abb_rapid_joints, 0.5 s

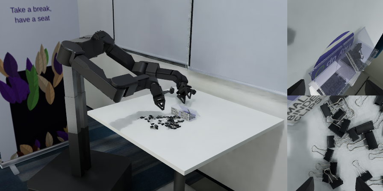R joints -64 12 85 -85 -78 -49 58, 496 28 81, 27 22 -94, 37 -92 -11, 40. L joints 45 -29 -29 49 113 35 -58, 598 263 58, 40 -72 -56, 62 -24 75, 60. Camera 987 -1670 802, -32 88 -34, 94 34 0
T_ROB_R: MoveAbsJ [-63.9,12.3,85.2,-84.5,-78.4,-49.0,57.9], vmax, fine, tool0;
T_ROB_R: g_MoveTo 40.2;
T_ROB_L: MoveAbsJ [45.0,-29.4,-28.6,49.4,113.1,35.2,-58.1], vmax, fine, tool0;
T_ROB_L: g_MoveTo 60.0;

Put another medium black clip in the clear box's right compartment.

T_ROB_R: MoveAbsJ [-66.2,15.4,92.0,-95.8,-77.7,-55.3,65.5], vmax, fine, tool0;
T_ROB_R: g_MoveTo 41.0;
T_ROB_L: g_MoveTo 60.5;
